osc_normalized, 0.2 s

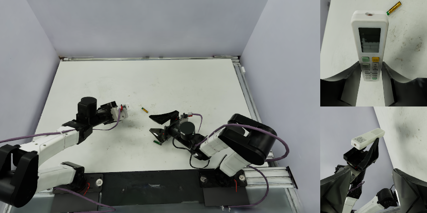R 222 -13 117, 69 69 -21, -32 4 -95, 69. L 307 161 102, 63 -61 -49, -74 -29 -60, 36. Camera -185 -26 867, 55 -2 -83, -4 -100 1

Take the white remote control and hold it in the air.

[0.000, 0.000, 0.000, 0.000, 0.000, 0.000, -0.50, 0.013, -0.069, 0.015, 0.025, -0.176, -0.115, 1.00]
